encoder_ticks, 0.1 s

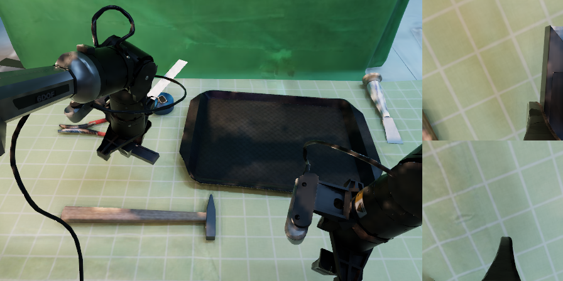R joints 37 75 -43 2 52 -36, 187 -149 101, 11 12 -99, 94 -33 7, 60. L joints -24 113 -86 16 64 -94, 393 186 77, 16 20 -97, 89 -44 5, 23. Camera 13 24 528, 66 0 -75, 2 -100 2
2466,2896,1557,2075,2638,1643,60,1776,3333,1067,2226,2780,973,23

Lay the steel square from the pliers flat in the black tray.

2466,2896,1557,2075,2638,1643,60,1734,3360,1034,2237,2754,1075,0
